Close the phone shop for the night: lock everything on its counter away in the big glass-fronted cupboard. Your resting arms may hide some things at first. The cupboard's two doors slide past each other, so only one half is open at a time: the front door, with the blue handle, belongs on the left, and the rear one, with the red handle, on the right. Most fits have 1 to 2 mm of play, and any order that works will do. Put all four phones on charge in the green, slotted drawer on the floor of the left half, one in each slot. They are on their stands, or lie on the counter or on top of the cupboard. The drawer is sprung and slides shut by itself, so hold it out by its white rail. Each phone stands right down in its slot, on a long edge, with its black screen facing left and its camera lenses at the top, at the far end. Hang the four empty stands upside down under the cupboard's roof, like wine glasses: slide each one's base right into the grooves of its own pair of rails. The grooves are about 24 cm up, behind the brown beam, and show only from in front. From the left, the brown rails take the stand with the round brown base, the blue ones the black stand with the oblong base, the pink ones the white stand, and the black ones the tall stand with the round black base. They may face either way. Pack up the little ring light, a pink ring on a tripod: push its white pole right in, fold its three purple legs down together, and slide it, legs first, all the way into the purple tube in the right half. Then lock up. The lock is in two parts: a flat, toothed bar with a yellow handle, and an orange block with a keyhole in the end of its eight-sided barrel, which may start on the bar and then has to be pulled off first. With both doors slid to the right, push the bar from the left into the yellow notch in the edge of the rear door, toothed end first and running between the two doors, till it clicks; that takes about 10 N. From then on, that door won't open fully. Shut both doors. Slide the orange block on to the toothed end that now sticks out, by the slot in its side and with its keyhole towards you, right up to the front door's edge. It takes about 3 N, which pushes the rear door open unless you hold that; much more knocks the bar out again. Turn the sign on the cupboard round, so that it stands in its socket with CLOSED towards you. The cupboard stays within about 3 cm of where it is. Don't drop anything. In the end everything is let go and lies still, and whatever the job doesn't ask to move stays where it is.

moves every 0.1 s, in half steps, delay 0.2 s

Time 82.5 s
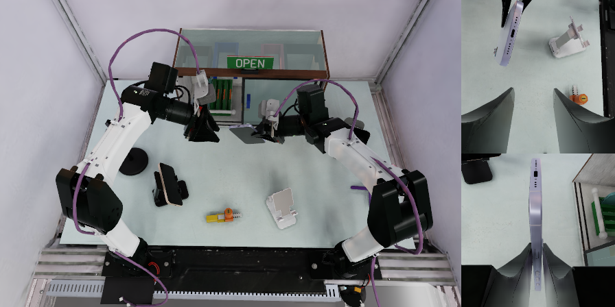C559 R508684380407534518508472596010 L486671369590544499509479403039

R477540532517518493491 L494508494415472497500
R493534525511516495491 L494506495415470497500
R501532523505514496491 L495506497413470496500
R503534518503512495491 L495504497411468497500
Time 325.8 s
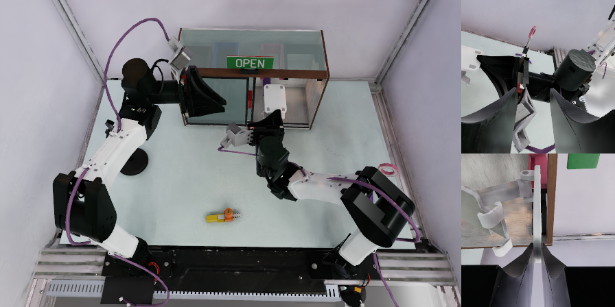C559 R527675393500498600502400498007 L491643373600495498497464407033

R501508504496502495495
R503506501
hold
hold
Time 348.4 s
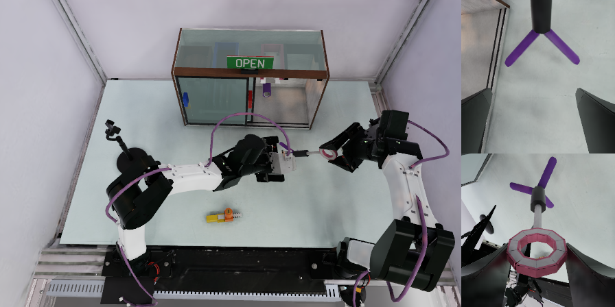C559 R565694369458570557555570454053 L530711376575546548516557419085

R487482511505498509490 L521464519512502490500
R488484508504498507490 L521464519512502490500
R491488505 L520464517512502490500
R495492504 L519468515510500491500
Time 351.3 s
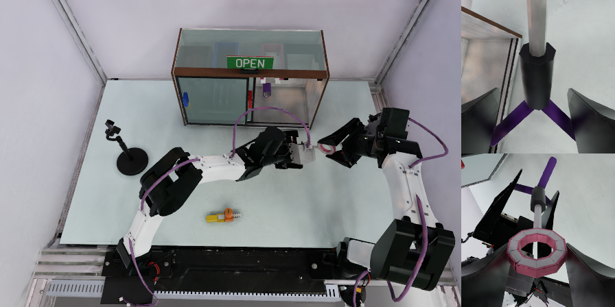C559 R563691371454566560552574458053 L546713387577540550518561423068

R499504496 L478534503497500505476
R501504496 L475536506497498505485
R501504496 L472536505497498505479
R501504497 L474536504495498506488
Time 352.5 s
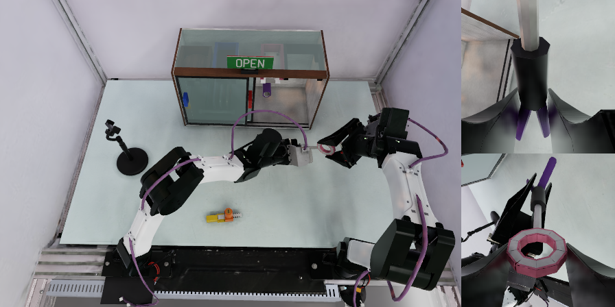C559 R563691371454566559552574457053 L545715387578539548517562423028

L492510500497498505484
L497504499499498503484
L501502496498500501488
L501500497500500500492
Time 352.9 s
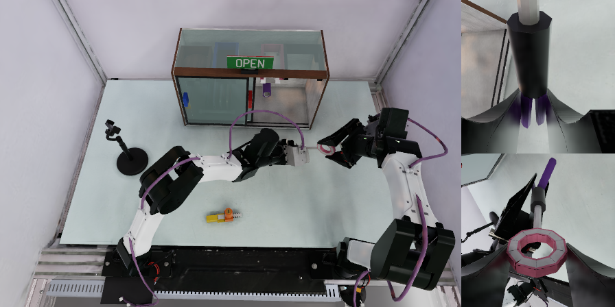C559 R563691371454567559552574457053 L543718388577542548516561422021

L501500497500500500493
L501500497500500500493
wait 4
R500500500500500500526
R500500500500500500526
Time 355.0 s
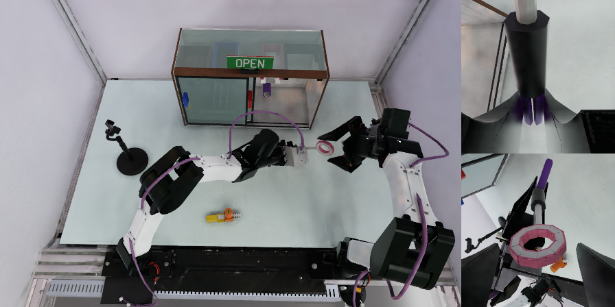C559 R565692371456568558541573445078 L541719388575543550516561422019

R499490490447546552500
R500490492445546553500
R499492490446548555500
R497492490446548555500
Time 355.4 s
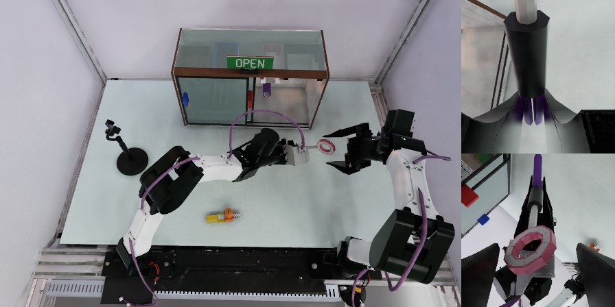C559 R566692370454572553513564424078 L542718388576542550517561423019

R496490489445546553460
R496492489445546553460
R497494490449542550468
R497492490452540548495
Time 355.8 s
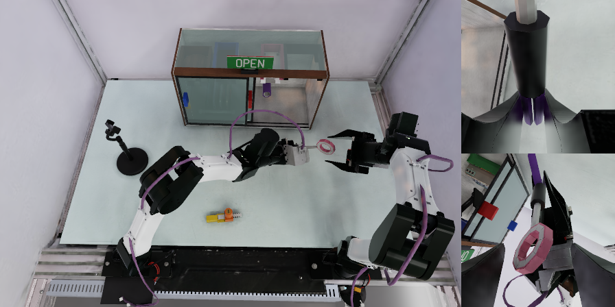C559 R567692369450572548483546413053 L542718388576542550517561423019

R497492490454538546500
R497492490454536546500
R496494489454536546500
R496494489454536546500
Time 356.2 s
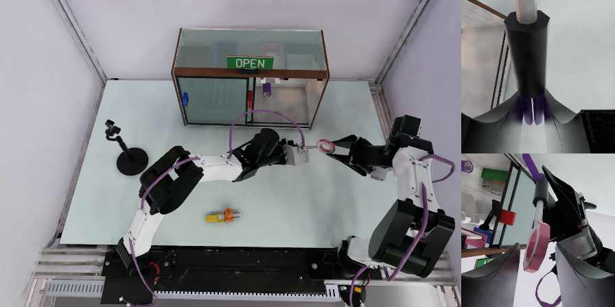C559 R568692369446572544460524412035 L542718388576542550517561423019

R495494489465528536500
R491496490473518527500
R491498490481510521500
R491498490485506517500
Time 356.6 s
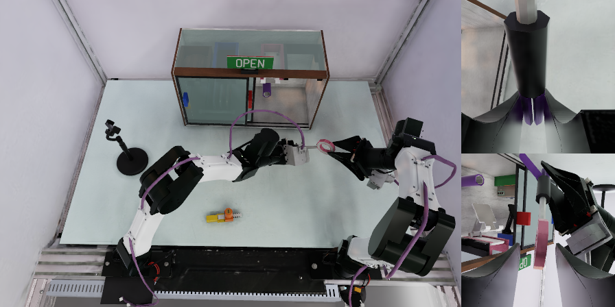C559 R569691369443570543445506417035 L542718388576542550517561423019

R490500488486504515500
R490500488486502515500
R491500490489502512500
R494500494492502509500
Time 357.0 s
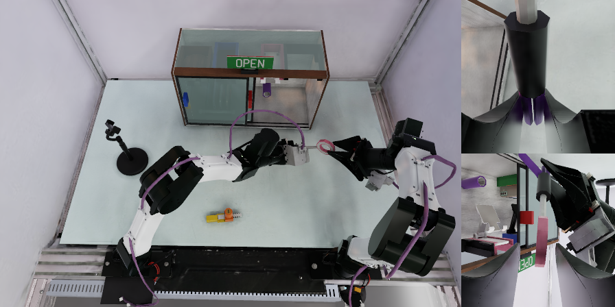C559 R569691369441569542443501418035 L542718388576543550517561422019

R497498497
hold
hold
hold
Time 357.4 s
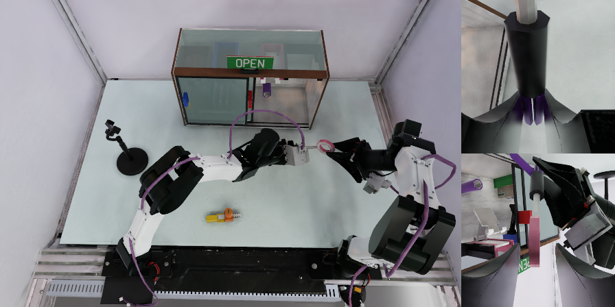C559 R568691367438568539442494419035 L542718388575543550516561422019

hold
R505504503503498503500
R508510504505498509500
R506510505502498508500
R501510502504496505500
R496506499504494501465
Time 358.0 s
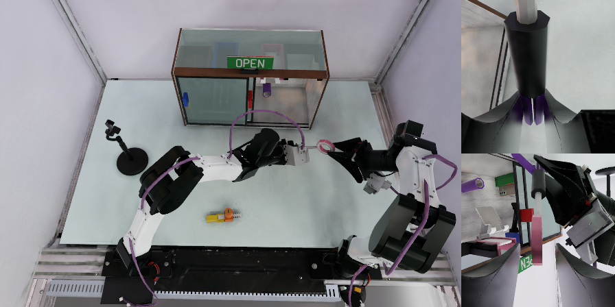C559 R569691368437567540441492420035 L542718388576543550516561422019

R496506499504494501465
R496506499504496499479
R497506499504496499491
R497506499504496499491
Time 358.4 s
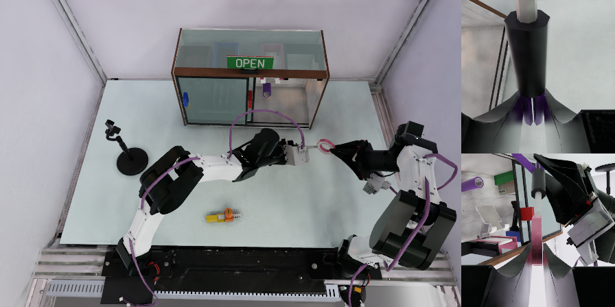C559 R569691368436566540442492419010 L542718388575543550517560422019

R497506499504498499491
R497506499
R498504501
hold
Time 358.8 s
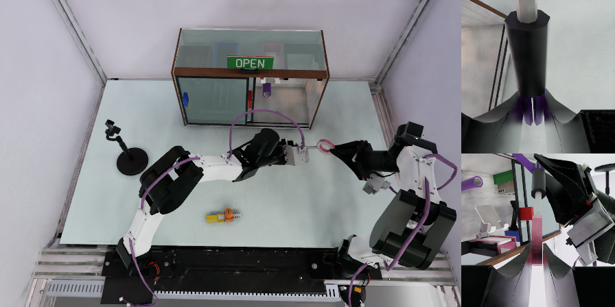C559 R569692368435565540442492419010 L542719388575543550516560422019

L503496501
L503496501
L503496501
L503496501
L503496501
L503496501
L503496501
L501496502
L501496502
L503496501
L503496501
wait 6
L496498499499500498540
L492500500502498499540
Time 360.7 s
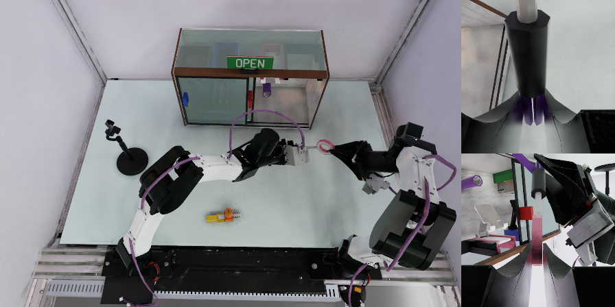C559 R569692368435565540442493419010 L542718388575543550516561422019

L498496494500498500540
R496498495 L502500485497498505530
R497496497508488498491 L502498480494498508525
R497496499520476490491 L507494477494498508514
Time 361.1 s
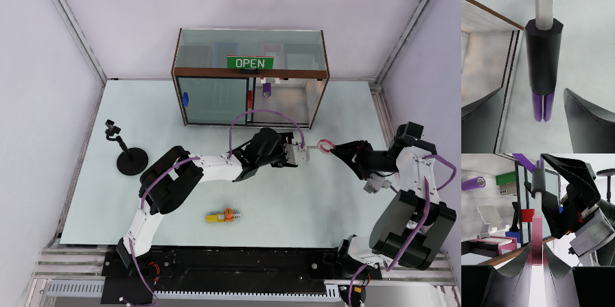C559 R569693369437566541442496419010 L543716389577539551519562424066

R497494503545450475491 L505500475492498509500
R500494508563430461491 L495512477491498511500
R503486516585412450491 L484520482490496514500
R502478518601400441491 L479522488490496514500
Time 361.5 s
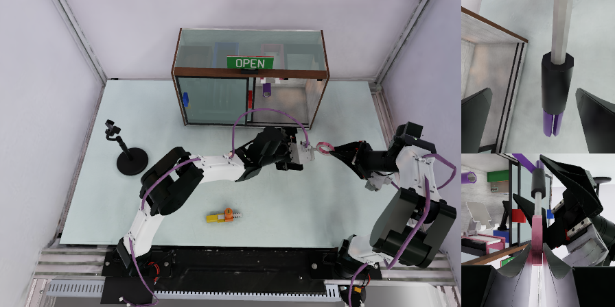C559 R569694368437566540452507412010 L547712388579536550519563425085

R498476515606394437491 L479520488492494513500
R493476513609390434491 L482518489491496511500
R492480509598398440491 L482518489491496511500
R494484506590408445491 L484516488493496511500
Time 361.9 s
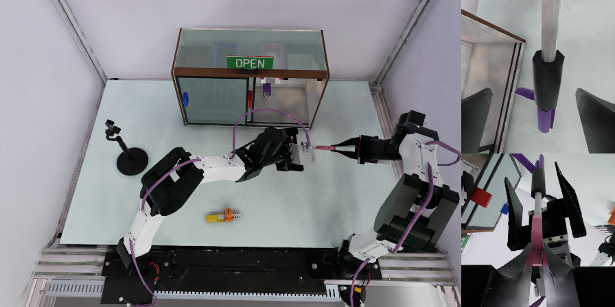C559 R570692371437566541500553415010 L547712387578537550519563424085

R497488503559436462491 L486512490494498508500
R501492502537460478491 L491510490495498506500
R501494504518478490491 L494512494
R502494506509488495491 L494514495
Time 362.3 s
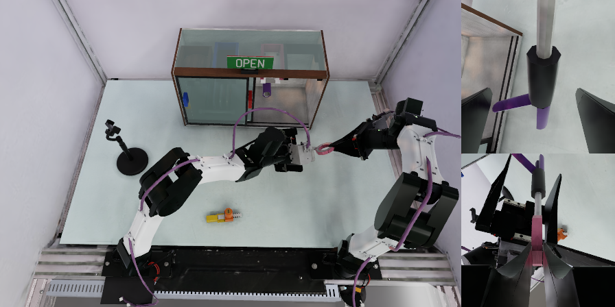C559 R569691372436565542544575450010 L545713387576541551518561423085

R500492506506492498491 L497514497
R500488508504494499491 L497510499
R500488506 L497508499
R499492504 L499508498
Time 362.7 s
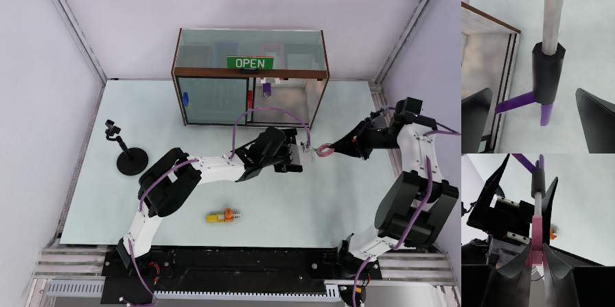C559 R569691371436565541549576456010 L545713386575542550518561423085

R496498499 L497508499
R496500499 L499508498
L497508499
L499506498
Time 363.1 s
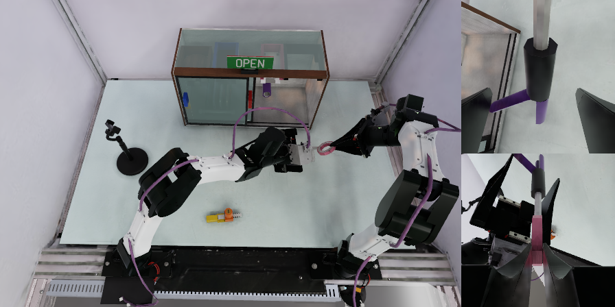C559 R569690372436565541550576458010 L545713386575542550518561423085

L500506500
hold
hold
hold
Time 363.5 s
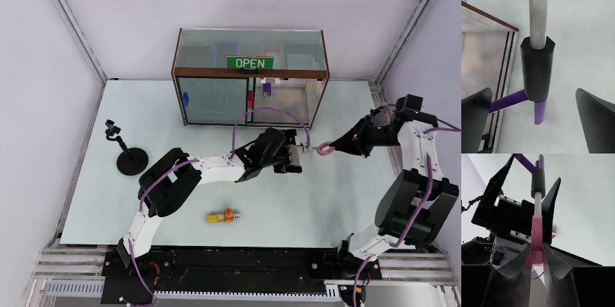C559 R569690372436565540550576458010 L544714386575543550517561422085

L507508502503502501500
L514514504505504503500
L510518505505504503500
L505522509505504503500
L500526513505504503482
L495532516503502503482
L492534515501502504487
L492538513502502506484
L490540514502504506485
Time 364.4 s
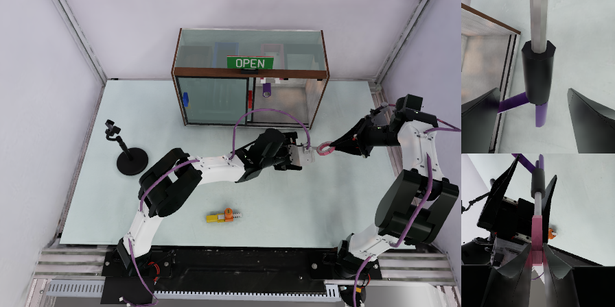C559 R569690372436565540550576458010 L545714386576541551518562423068

L488540514501504504476
L484546516500502506486
L485548513498502507480
L486550509496502508489
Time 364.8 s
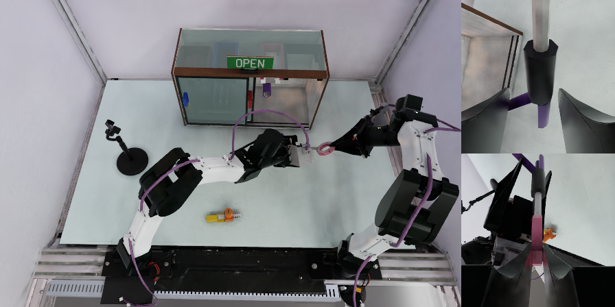C559 R569690372436565540550575457010 L545714387576539551518563425045

L486548509496502508489
L487542512496500508495
L487542512496500508500
L487540512497500509500
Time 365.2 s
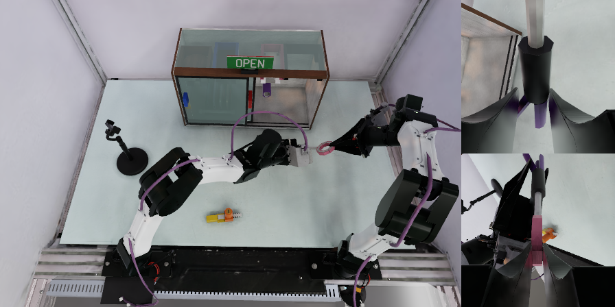C559 R569690372435565540550576458010 L544714386577539550517563424029

L487538512497500509500
L488534508496500508500
L494520500497500505500
L502504493
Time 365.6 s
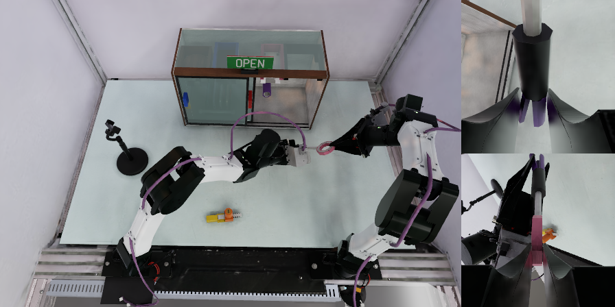C559 R569690372436565540550576458010 L543718389576541551517563424027

L505496490500502500485
L505496490500502500485
L504494492500502500489
L503494495500502500493
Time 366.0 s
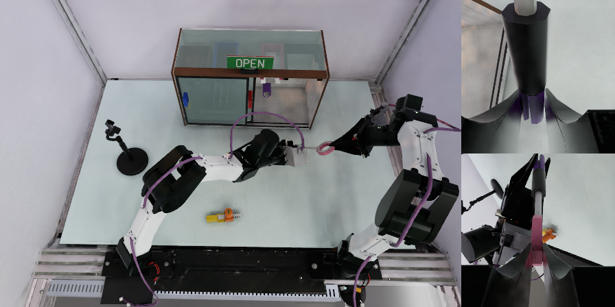C559 R569690372436565540550576458010 L542720389575543551516562424021

L501494497500502500493
L501494497500502500493
L501494497
L501494497
L501494497
L501494497
L501496497
L501494497
L501496497
L501496497
L501496497
L502496499
L502496499
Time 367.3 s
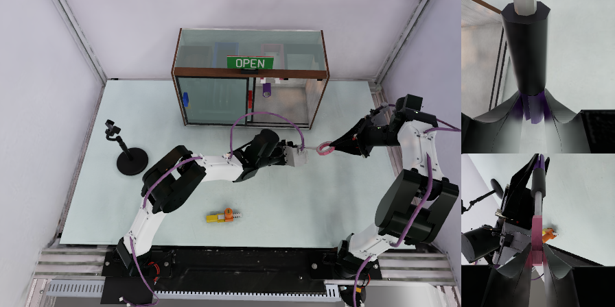C559 R569690372435565540550576458010 L542720389575543550516562423019

L502496499
L502496499
L502496499
L502496499
L502496499
L502496499
L502496499
L502496499
L502496499
L502496499
hold
L502496499
L502496499
hold
R492508507 L510488497501502497481
R483516512 L515480493503504495490
R476524516 L522470489504506492490
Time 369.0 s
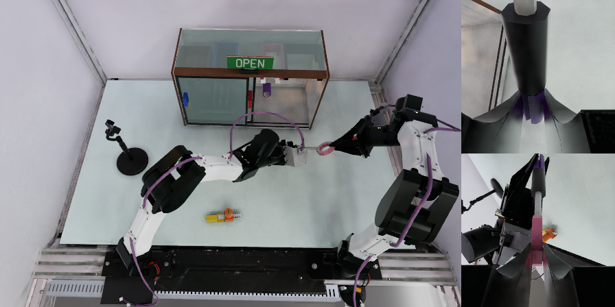C559 R569690372435565540550576457010 L542720389575543550515562423019

R469532520 L529462485505508490490
R465534523 L529462485505508490490
R465534523 L529464487505508488490
R468534518 L538456480506510486490
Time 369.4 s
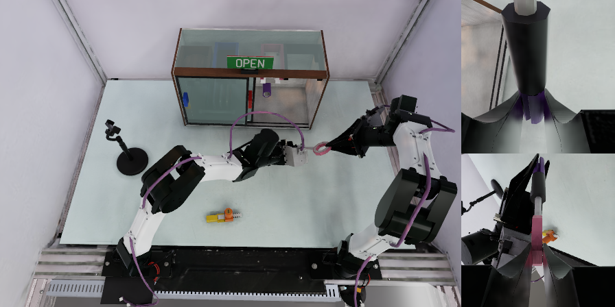C559 R567693374435564540549576458010 L541720389575544550515562423019

R473536515497500499491 L547448475505514484490
R476536510 L550444472507516481490
R477536507493500498491 L553438469507516481490
R480534504491500499491 L553442469507516481490
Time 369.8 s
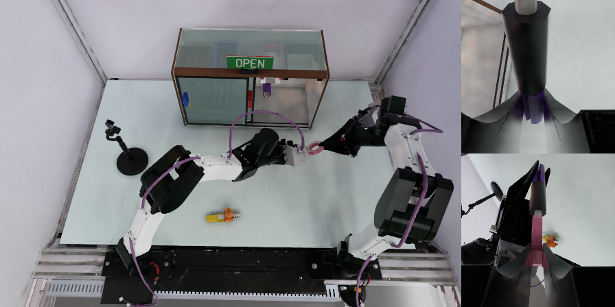C559 R563696376435564541549577459010 L541719389575543550515563424019

R486530502491500499491 L552444471505514482490
R490524503493502498491 L541460479503512484490
R492522502493502498491 L533472484503508489490
R493520504493502498491 L527480487501506489490
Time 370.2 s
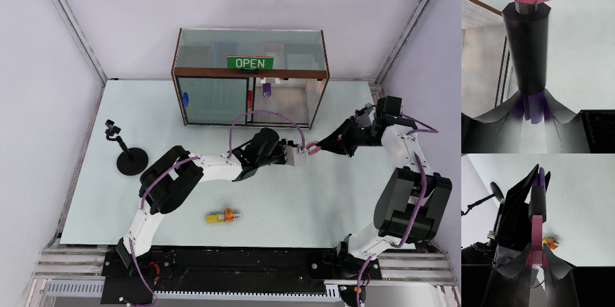C559 R561697377435564541550577460010 L542718389575543550515563424019

R493520504 L522488491501504491490
R493518504 L517492493500504494490
R494518506496502499491 L515498495500502494490
R495516506 L511502496499500496490
R495516506 L508506498
R495516506 L504510501497498499490
R495514506 L501514502
R495514506 L503516501
R495514506 L503514501
R497514505 L504514499
R499514503 L506514498
R502512499 L509514495
R503508497 L511510495
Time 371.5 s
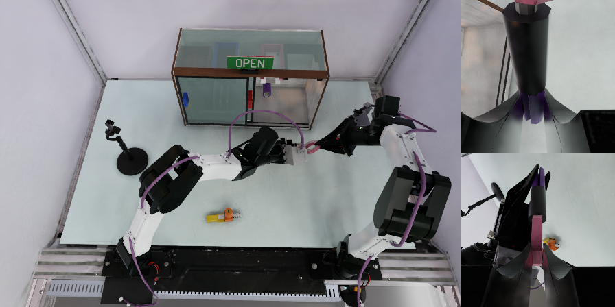C559 R561697377434563541549577460010 L541718390575543551515563424019

R503506497 L511508495
R504506499 L511508496
R504506499 L511508496
R503506497 L511506496
R501504497 L510504497
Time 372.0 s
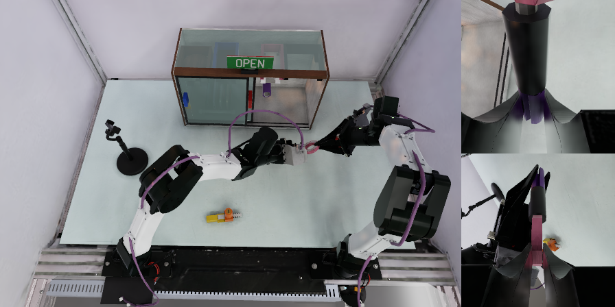C559 R560698378434564541549577459010 L540719390574544550514563424019

L508500498
L506496498
L504494499
R499496498 L504494499
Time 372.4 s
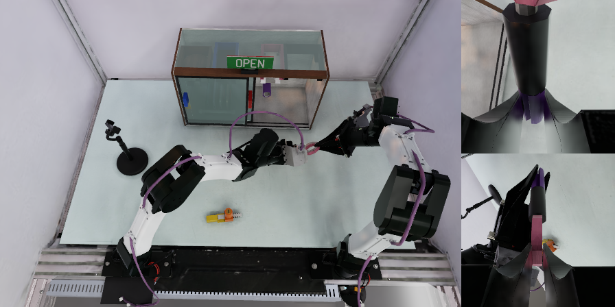C559 R561699377435565540550576458010 L541720389575544550515562423019

R500496500 L504494499
R499496498 L504494499
R499496498 L502494499502500499527
R499496498 L502494499502500499527
L502496499502500499525
L486502515
L471508528497490505500
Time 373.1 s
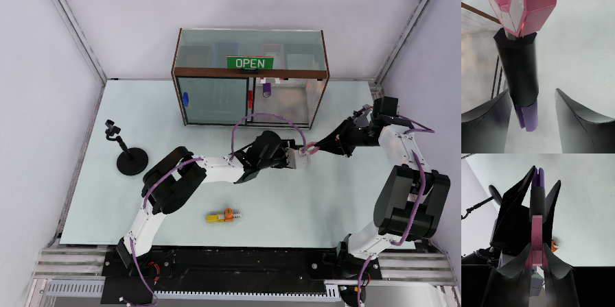C559 R561699377435565540550576457010 L545719386577541548514563424044

L472508525497492505500
L474508523497492505500
L478508517497494505500
L487508506497496505500
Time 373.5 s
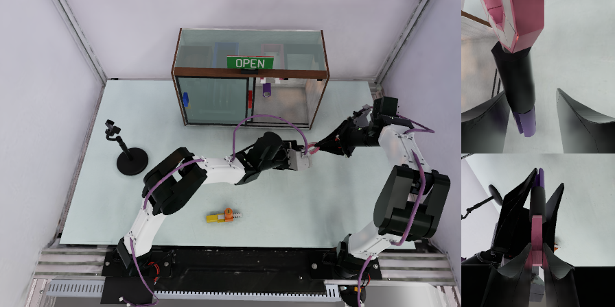C559 R561699377435565540549576457010 L545719386578541548514563424045

L484496490499498503500
L476484482502500499500
L459472469499502498500
L448452462499506496500
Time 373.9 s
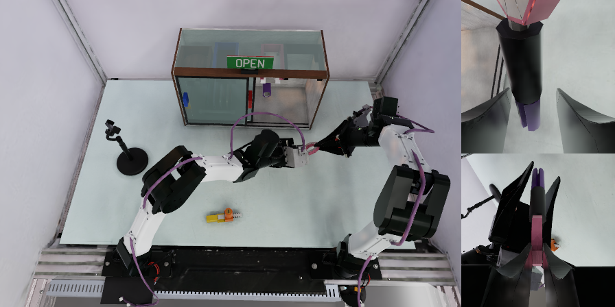C559 R560699377435565540549576457010 L542721388576543549514562423045

R507476536524504482491 L456422474505510488500
R513454569544506465491 L466410485509514481500
R512432593564508449491 L456428493508514479500
R508412605575510439491 L441448493507516481500
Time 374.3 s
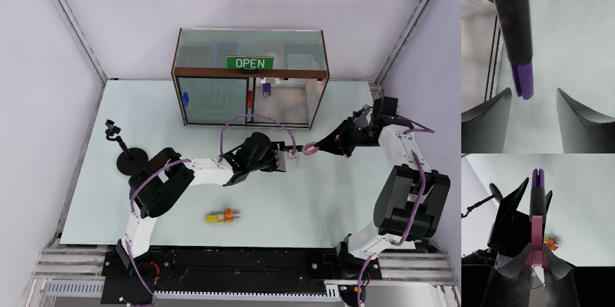C559 R560698378436565541550576459010 L534718384576545547513561422045

R504414608581516431491 L431454488509514481500
R505426610582520428491 L433446486512514479500
R499460611578524427491 L439434479518514478500
R495494611573528427491 L445426478522514476500
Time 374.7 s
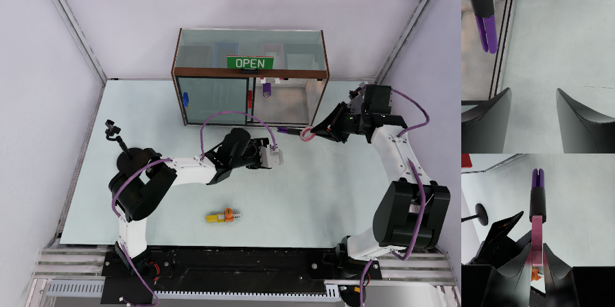C559 R557690388450563559569570483010 L522715383579541545515558420045

R486524595568530430491 L438422477525512473500
R478528584568530435491 L432422477527510473500
R477516574570532442491 L406438475524502476500
R477504566572534448491 L389452474521494481500
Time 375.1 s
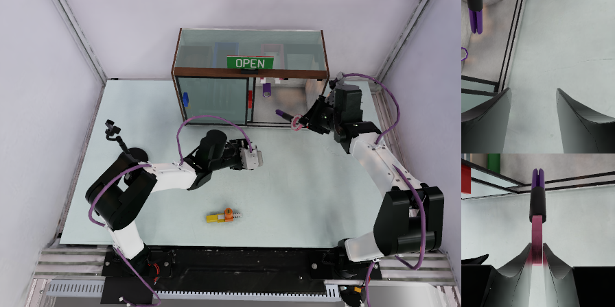C559 R548693397468555577588548501010 L510710381583533545518560422045

R480490550572536456491 L423462480519496486500
R483478539573538465491 L465466488516502491500
R489468526571538473491 L503468495515508493500
R492464515569540480491 L510478493511508495500
